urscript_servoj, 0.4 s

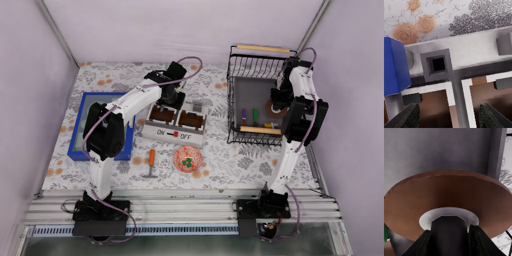R joints -13 127 114 -76 4 -7, 420 -416 106, -1 -7 -100, -12 -99 7, 26. L joints -34 119 104 -52 -5 -11, 419 42 136, 37 -15 -92, -37 -93 0, 47. Camera -165 8 937, 50 -4 -87, -2 -100 4
servoj([-0.2214, 2.2204, 1.9967, -1.3262, 0.0641, -0.1183]) # right
rq_move(184) # right
servoj([-0.5868, 2.0812, 1.8207, -0.9028, -0.0873, -0.1854]) # left
rq_move(126) # left

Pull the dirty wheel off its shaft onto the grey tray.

servoj([-0.2205, 2.2727, 1.9852, -1.3286, -0.0001, -0.1362]) # right
rq_move(213) # right
rq_move(130) # left
